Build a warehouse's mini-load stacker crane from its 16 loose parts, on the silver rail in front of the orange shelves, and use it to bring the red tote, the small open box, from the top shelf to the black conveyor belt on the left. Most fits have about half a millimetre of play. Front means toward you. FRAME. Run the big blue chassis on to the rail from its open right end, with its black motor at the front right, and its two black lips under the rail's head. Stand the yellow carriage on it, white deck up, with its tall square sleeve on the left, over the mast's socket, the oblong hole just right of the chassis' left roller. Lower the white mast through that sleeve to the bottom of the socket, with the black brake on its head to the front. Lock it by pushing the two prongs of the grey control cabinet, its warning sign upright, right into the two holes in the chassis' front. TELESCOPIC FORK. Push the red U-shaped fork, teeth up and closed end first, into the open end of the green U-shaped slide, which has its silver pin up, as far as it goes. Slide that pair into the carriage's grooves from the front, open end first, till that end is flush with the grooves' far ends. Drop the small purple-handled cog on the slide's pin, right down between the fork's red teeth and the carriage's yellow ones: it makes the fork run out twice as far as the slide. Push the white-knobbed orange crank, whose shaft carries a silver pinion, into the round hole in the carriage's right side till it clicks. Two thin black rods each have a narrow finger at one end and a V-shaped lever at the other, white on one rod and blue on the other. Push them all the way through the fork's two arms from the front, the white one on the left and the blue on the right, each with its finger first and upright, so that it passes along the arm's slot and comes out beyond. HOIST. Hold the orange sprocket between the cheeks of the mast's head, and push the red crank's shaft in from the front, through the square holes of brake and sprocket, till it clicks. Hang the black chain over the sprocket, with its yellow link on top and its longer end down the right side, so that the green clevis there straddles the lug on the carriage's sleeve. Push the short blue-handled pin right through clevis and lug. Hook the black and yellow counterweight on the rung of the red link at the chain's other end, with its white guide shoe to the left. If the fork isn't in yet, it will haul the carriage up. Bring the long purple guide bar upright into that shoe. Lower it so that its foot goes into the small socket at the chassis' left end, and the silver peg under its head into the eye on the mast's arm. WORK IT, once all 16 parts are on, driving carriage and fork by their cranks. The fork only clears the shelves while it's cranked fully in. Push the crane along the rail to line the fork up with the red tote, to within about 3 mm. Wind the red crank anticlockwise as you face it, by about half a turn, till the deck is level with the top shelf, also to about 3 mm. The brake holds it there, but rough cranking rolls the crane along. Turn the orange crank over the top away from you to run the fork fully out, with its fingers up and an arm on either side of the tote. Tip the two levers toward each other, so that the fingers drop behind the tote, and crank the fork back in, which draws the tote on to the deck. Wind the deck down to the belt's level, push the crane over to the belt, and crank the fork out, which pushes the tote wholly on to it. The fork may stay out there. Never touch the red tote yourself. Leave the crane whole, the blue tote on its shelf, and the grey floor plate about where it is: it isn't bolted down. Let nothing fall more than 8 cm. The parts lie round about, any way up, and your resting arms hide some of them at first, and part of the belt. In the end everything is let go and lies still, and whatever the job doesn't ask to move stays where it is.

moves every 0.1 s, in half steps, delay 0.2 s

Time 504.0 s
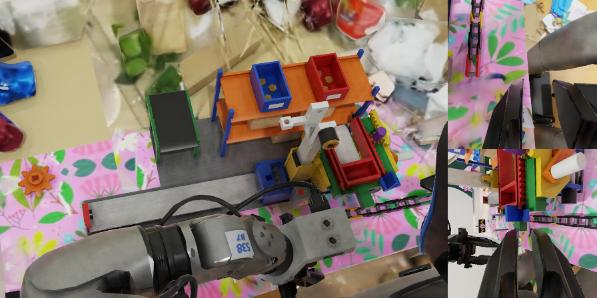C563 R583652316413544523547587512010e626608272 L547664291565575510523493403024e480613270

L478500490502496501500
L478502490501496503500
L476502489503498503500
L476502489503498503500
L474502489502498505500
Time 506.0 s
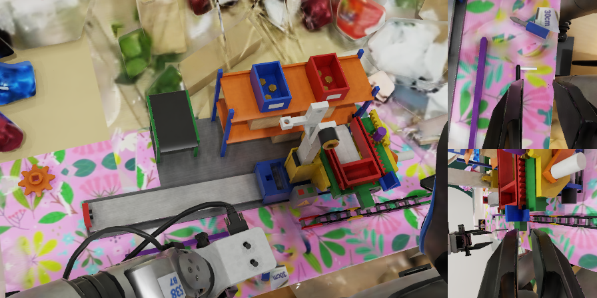C563 R583652316413544523547587512010e626608272 L519668287543588522537505407024e472601255

L471500485498500510500
L473500486498500510500
L475500487498500510500
L483500488497502508500
L483500489497502508500
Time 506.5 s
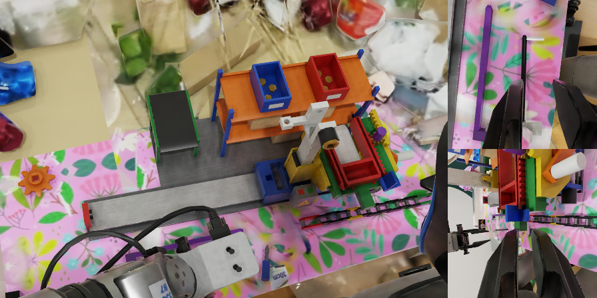C563 R583652316413544523547587512010e626608272 L511668286534591523538509408024e471598253

L484498492497502508500
L483498494497502508500
L486498493497502508500
L486500493498502506500
L486500493498500506500
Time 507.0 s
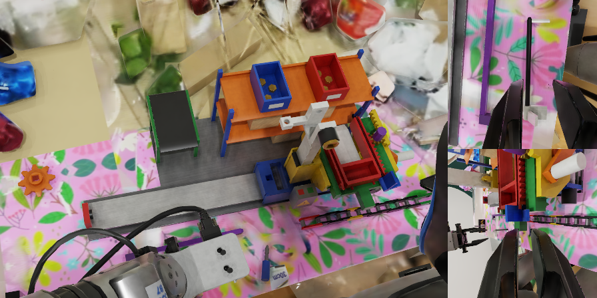C563 R583652316413544523547587512010e626608272 L507668286529593522537510408024e471596252

L488500493498500506500
L489498494
L489500494498502506500
L489500494
L489500494496502505500
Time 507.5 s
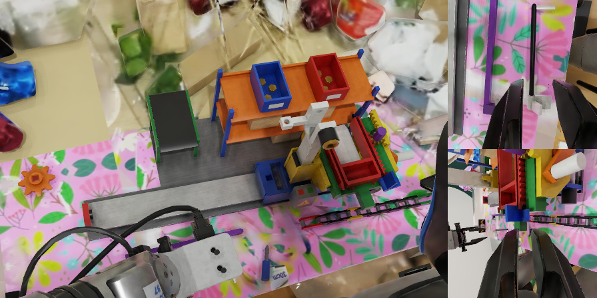C563 R583652316413544523547587512010e626608272 L504668285525594522537512408024e471595252

L489500494496500505500
L489500496498500506500
L489500494
L489498494498500506500
L487498495
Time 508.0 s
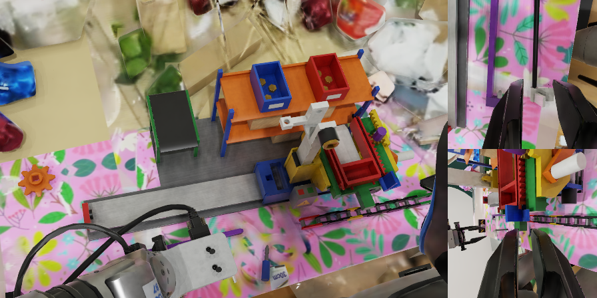C563 R583652316413544523547587512010e626608272 L502668285522595521536512407024e471594251

L491500495
L498500495
L498500495
L499500496
L499500496
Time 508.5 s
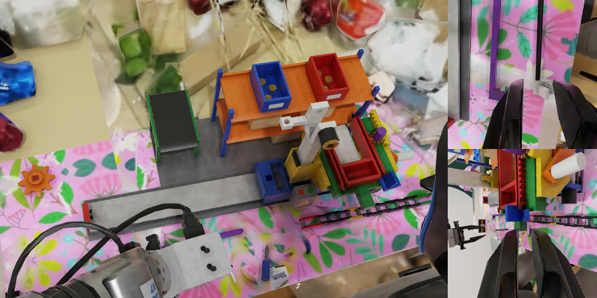C563 R583652316413544523547587512010e626608272 L500667285520596521536512408024e471594251

L500500494
L502500494
L502500494
L500500494
L502500494
L502500494
L502500494
L502500494
L502500494
L502500494
L502500494
L499502496
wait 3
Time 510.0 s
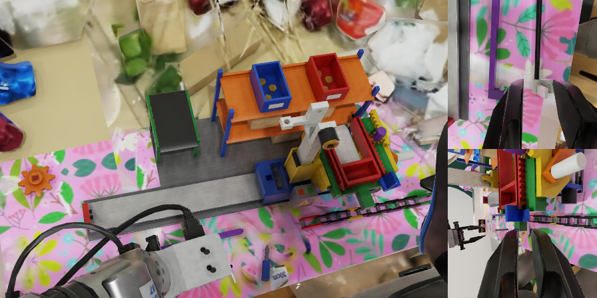C563 R583652316413544523547587512010e626608272 L500667285520596520536512407024e471594251

hold
L502512501501500503500
L508522503
L508530503502498505500
L505530504502496505500
L503528503
L501526504
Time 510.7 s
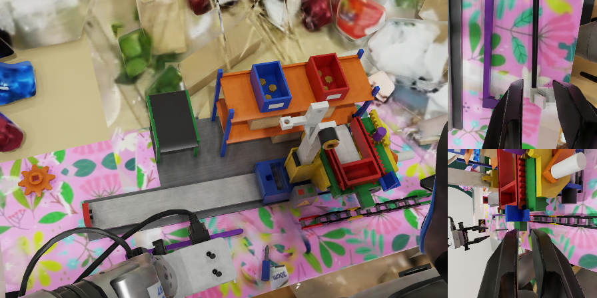C563 R583652316413544523547587512010e626608272 L502672285519596521535513407024e471597253

L499516504
L499514504
L502514505
L504516506
L502512505
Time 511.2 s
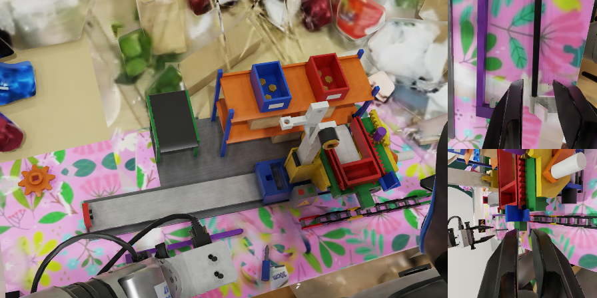C563 R583652316413544523547587512010e626608272 L502676286518596521536513408024e472601255

L503510503
L503510503
L505512504
L501508503
L501502503
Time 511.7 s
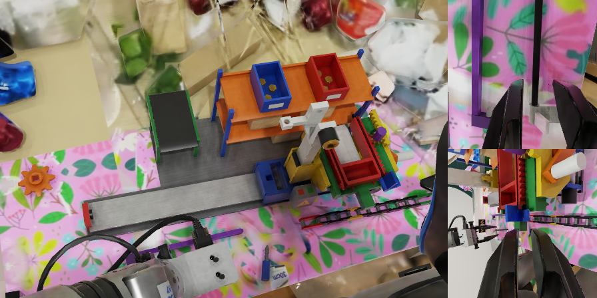C563 R583652316413544523547587512010e626608272 L503679286518596521536513408024e472603256

hold
hold
hold
L501500503500500500475
L499502502500500500475
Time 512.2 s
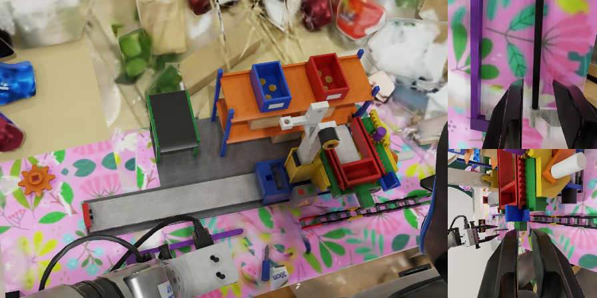C563 R583652316413544523547587512010e626608272 L503679286518596521536514408024e473604256

L500500500500500500488
L499500502500500500495
L500500500500500500495
L500500500500500500495
hold
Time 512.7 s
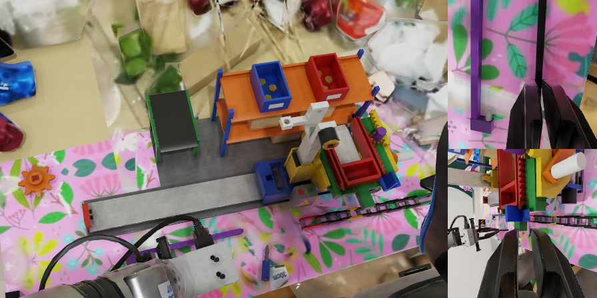C563 R583652316413544523547587512010e626608272 L503679286518596521536514408005e472603256

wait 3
L500490500
L500480500
L502470501
L506466500
L506464502
L506462502
L506472502
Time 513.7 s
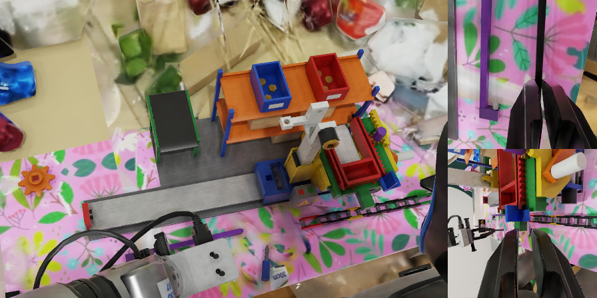C563 R583652316413544523547587512010e626608272 L502674286517596522536514408005e472601256

L518486502498502495495
L530494505497502490495
L535496509498502489495
L535494509498502489495
L535496510498502489495
